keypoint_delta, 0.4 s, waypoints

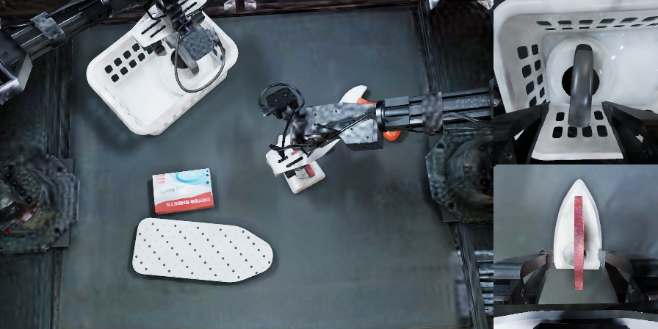R 100 865 222, -1 100 0, 86 1 50, 52. L -150 812 462, 1 100 1, -76 1 -65, 62. Camera 927, -1 97 24, 100 1 0

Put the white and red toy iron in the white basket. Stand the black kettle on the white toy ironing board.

R500506500549500527459498475 L499504498543500538448502458
